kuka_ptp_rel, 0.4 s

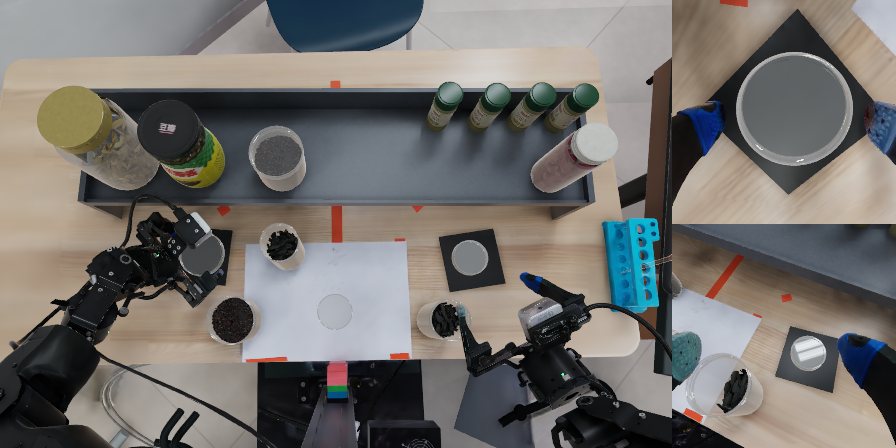R joints -11 101 -69 123 68 -20 45, 185 -216 203, 80 34 -50, 40 -92 0, 94. L joints -25 -52 61 62 -39 -30 17, 278 241 21, 27 -32 -91, -76 -65 0, 94. Camera 153 -7 848, 20 0 -98, -3 -100 -1

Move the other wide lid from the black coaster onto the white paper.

R: GRIP(94.2)
L: PTP_REL {A1 -0.08, A2 0.08, A3 0.04, A4 -0.50, A5 0.01, A6 -0.53, A7 -0.50}
L: GRIP(63.9)
